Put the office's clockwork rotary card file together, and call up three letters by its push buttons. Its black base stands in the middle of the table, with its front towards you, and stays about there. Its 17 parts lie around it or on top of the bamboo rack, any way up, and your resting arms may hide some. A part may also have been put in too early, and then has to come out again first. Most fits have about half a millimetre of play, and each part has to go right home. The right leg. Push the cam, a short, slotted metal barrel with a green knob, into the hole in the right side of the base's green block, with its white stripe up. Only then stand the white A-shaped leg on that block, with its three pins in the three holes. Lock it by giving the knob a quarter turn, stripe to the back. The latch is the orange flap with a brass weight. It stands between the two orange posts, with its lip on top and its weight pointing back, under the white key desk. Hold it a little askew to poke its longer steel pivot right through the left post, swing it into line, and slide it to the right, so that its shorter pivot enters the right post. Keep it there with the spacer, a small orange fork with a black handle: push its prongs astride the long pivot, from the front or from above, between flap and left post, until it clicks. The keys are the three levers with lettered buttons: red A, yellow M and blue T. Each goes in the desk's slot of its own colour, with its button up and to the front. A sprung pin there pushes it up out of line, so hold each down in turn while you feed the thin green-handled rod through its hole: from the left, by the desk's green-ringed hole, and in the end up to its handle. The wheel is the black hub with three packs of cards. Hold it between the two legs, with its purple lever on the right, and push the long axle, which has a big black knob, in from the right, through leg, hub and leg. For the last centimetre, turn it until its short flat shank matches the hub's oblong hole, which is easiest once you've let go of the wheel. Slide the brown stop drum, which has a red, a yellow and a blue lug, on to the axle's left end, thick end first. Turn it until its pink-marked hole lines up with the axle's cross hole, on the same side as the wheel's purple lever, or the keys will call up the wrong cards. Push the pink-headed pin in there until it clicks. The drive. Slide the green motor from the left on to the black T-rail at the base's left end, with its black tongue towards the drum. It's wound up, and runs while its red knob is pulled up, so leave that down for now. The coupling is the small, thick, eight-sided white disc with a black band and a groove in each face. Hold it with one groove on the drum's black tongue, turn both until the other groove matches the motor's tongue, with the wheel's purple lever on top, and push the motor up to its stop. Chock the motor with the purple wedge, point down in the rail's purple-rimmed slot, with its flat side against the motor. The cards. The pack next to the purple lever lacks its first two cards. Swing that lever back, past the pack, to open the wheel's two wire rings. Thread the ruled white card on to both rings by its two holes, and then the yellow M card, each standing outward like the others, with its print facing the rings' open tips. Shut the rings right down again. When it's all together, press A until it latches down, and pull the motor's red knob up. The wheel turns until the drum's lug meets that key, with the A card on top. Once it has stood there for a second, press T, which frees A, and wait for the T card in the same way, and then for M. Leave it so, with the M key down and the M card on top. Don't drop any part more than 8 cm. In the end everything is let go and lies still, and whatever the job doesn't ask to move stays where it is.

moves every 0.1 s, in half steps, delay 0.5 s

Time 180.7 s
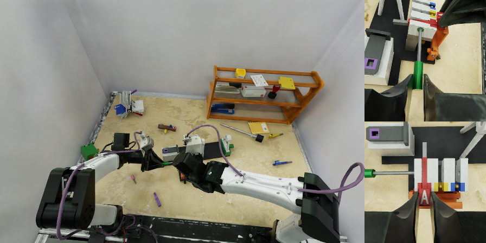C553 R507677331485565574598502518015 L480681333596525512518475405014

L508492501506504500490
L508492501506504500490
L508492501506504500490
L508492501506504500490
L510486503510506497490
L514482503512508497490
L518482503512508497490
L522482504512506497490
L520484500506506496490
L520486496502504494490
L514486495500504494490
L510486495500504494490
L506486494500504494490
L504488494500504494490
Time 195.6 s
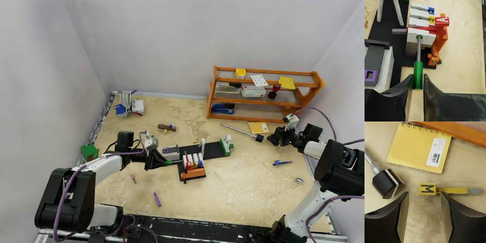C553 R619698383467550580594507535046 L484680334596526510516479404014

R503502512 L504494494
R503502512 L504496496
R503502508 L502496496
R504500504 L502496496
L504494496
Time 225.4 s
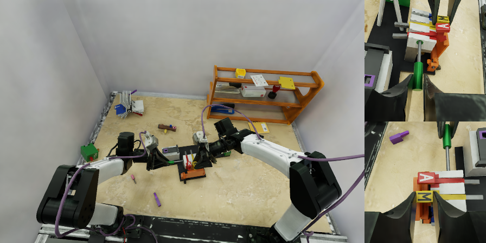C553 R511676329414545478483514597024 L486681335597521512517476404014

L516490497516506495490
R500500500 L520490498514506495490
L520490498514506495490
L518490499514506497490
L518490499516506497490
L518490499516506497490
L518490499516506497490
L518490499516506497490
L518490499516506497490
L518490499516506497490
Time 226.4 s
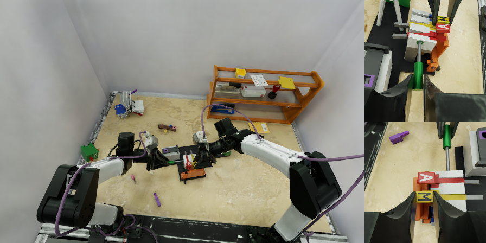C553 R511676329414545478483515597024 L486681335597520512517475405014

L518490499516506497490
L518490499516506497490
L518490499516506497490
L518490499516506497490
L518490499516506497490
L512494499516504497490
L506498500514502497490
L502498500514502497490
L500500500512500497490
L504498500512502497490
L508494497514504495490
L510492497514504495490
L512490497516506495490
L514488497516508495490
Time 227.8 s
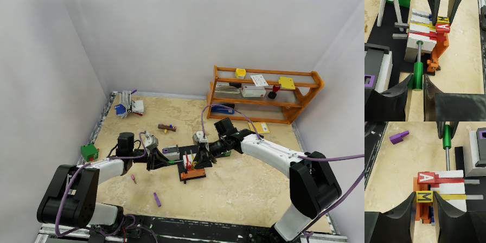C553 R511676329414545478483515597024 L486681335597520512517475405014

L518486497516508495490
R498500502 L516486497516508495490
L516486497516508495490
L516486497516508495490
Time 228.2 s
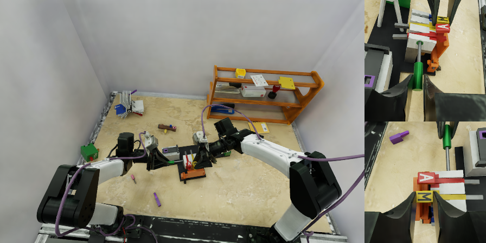C553 R511676329414545478483515597024 L486681335597520513517476404014

R500498502 L516488497516508495490
L516488497516508495490
R498496502 L516486497516508495490
R498496502 L516488497516508495490
R498496500 L516488497516508495490
R498496500 L516488497516508495490
R498496498 L516486497516508495490
R498498498 L516488497516508495490
R498500496 L516488497516508495490
R500500496 L516488497516508495490
R500502498 L516486497516508495490
L516486497516508495490
R500504498 L516488497516508495490
R500504500 L516488497516508495490
R500504502 L516488497516508495490
R500502502 L516488497516508495490
R498500504 L516486497516508495490
L516486497518508495490
R498500502 L516488497518508495490
L516490497516508495490
R500500500 L518492499514506497490
L518492499514506497490
L516492499514506497490
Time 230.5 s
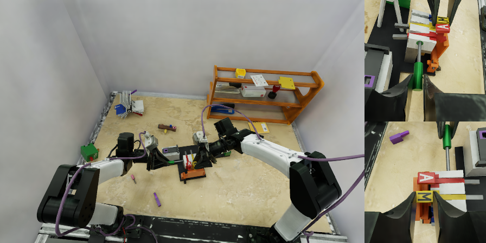C553 R511676329414545478483515597024 L486680335597519512517476404014

L516492499514506497490
L516492499514506497490
L516492499514506497490
L516492499514506497490
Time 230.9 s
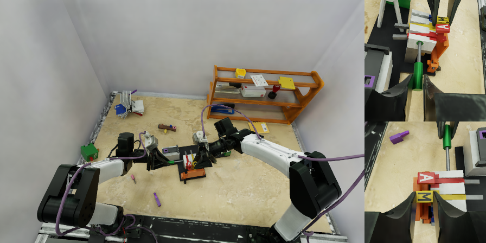C553 R511676329414546478483515597024 L486681335597519512517476404014

L516492499514506497490
L516492499514506497490
L516492499514506497490
L516492499514506497490
L516492499514506497490
L516492499514506497490
L516492499514506497490
L510494499512502497490
L504498500512500497490
L502498500512500497490
L500498500512500497490
L504496500512502495490
L508494497512502495490
L510492497514504495490
L512488497516506495490
L516486497516508495490
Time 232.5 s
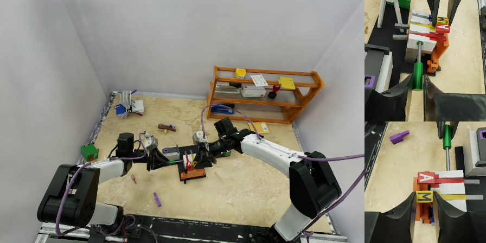C553 R511676329414546478483515597024 L486680335597519513517476404014

L518486497516508495490
L518486497516508495490
R500500502 L518486497518508495490
R500500504 L518486497518508495490
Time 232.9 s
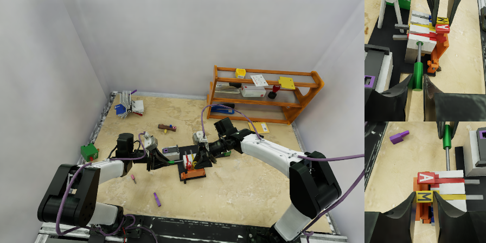C553 R511676329414546478483515597024 L486680335597518513517477404014

R498500504 L516486497518508495490
R498498504 L516486497518508495490
R498498502 L516486497518508495490
R498496502 L516486497518508495490
R500496500 L516486497518508495490
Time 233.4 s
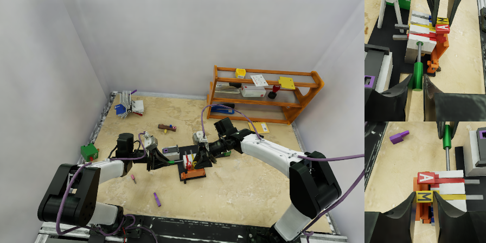C553 R511676329414546478483515597024 L486680335598518513517476404014

R500496500 L516486497518508497490
R500496498 L516486497518508497490
R500496496 L516486497518508497490
R500498496 L516486497518508497490
R500500496 L516486497518508497490
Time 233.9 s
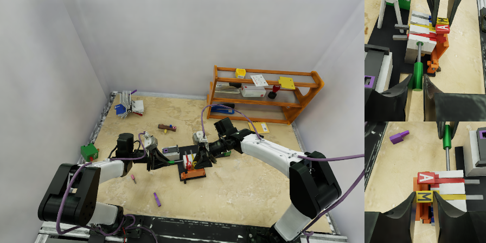C553 R511676329414546478483515597024 L486680335598518513517476404014

R500500496 L516486497518508497490
R500502496 L516486497518508497490
R500504496 L516486497518508497490
R500504498 L516486497518508497490
R500504500 L516486497518508497490
R500504500 L516486497518508497490
R500504502 L516486497518508497490
R498504502 L516486497518508497490
R498502504 L516486497518508497490
R498500504 L516486497518508497490
L516486497518508497490
R498500502 L516488497516506497490
R500500500 L516492499514504497490
L516492499514504497490
L516492499514504497490
L516492499516506497490
L516492499516506497490
L516492499516506497490
L516492499516504499490
L516490497516504499490
L514490499516504499490
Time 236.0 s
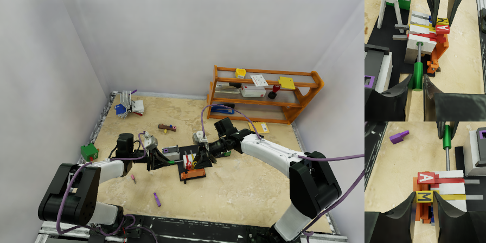C553 R511676329414546478483515597024 L486680335598518513517475405014

L514492497516504499490
L514492499516504499490
L514492497516504499490
L514492497516504499490
L516492497516504499490
L518488499518504497490
L520486500520506494490
L524486500520504494490
L528486502520506494490
L530486502520506496490
L532486500518506497490
L528486500518504499490
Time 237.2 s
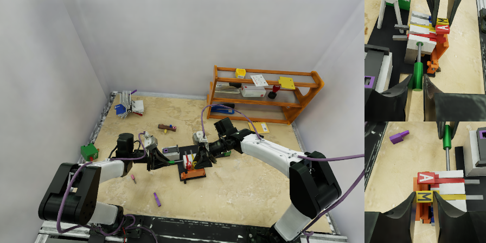C553 R511676329414546478483515597024 L487680335598517513517476404014

L526486500518504499490
L526486498518504499490
L524488498518504499490
L524488498518504499490
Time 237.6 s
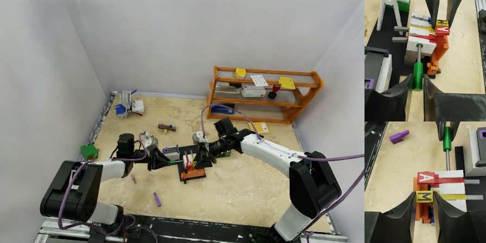C553 R511676329414546478483515597024 L487681335598516512516476404014

L524488498518504499490
L524486498518504499490
L524488498518504499490
L524488498518504499490
L524488498518504499490
L522488498518504499490
L522488498518504499490
L522488498518504499490
L518486503522506500490
L514486505528506502490
L516486499536508503490
L519484492540508503490
L519484492526506502490
L520484494510504499490
L518484497494504494490
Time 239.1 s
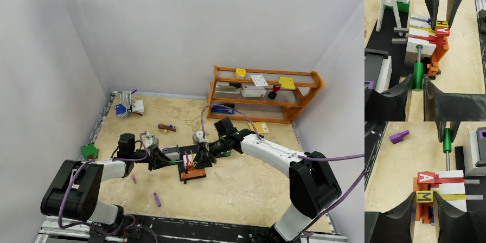C553 R511676329414546478483515597024 L488680335598516512515477404014

L518482499481504493490
L518486505473504492490
L517488509471504490490
L517488509487504493490
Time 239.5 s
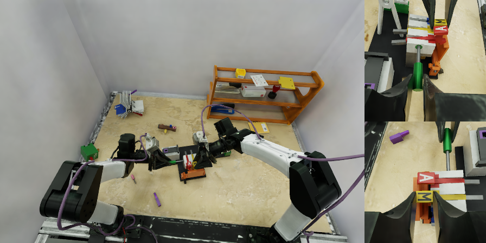C553 R511676329414546478483515597024 L488680335598516511514483402014

L515488507506502498490
L516486503524502500490
L518484499536504503490
L518484499534504503490
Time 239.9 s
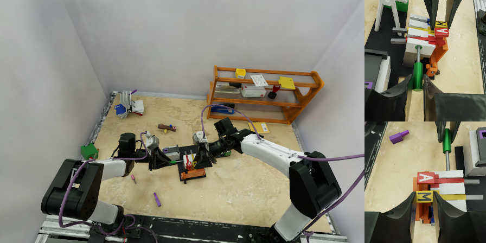C553 R511676329414546478483515597024 L489681335598515510514470406014

L518484499532502504490
L518484499528502502490
L518484501524502502490
L516484501524502500490
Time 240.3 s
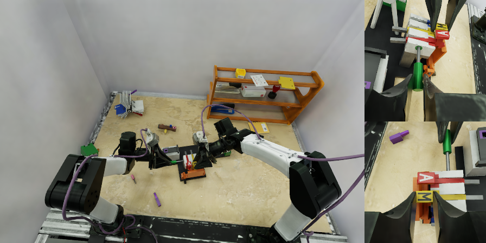C553 R511676329414546478483515597024 L489681335599515509513466407014

L516484501522500500490
L518484501522500500490
L518484501522500500490
L516486501522500500490
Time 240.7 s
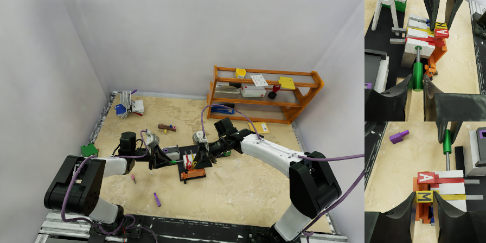C553 R511676329414546478483515597024 L489681335599515508513470405014

L516484501522500500490
L516484501522500500490
L516484501522500500490
L516484501522500500490
R500500500500498500514 L516484501522500500490
R498500500500498500512 L516484501522500500490
R500500500500498500510 L516484501522500500490
R504506506 L516484501522500500490
R509506507500504494500 L516484501522500500490
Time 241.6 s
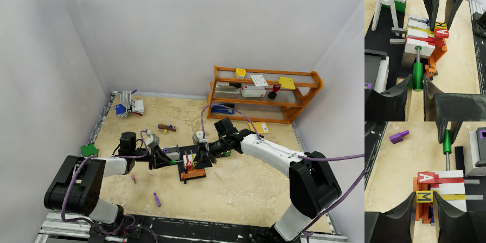C553 R511676329414546478483515597024 L489681335599515508512470405014

R507506508500504494500 L516484501522500500490
R520502504498502494500 L516484501522500500490
R532498504497502492500 L516484501522500500490
R538492503498500494500 L516484501522500500490
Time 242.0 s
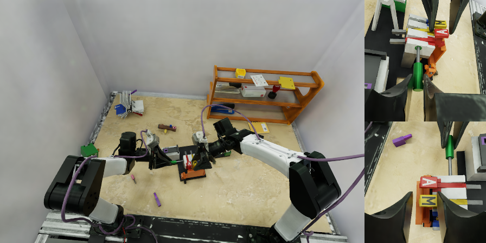C553 R510675328413543476481514597035 L489681335599515508512470405014

R534494501496500494500 L516484501522500500490
R528492502 L516484501522500500490
R524490504 L516484501522500500490
R523488506496502498500 L516484501522500500490
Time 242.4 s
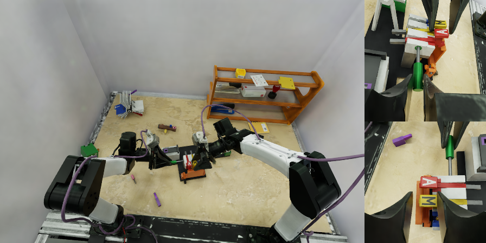C553 R511675328413544476480513597035 L489681335599515508512470405014

R521488506 L516484501522500500490
R521490508498504500500 L516484501522500500490
R521492512 L516484501522500500490
R515492513 L516484501522500500490
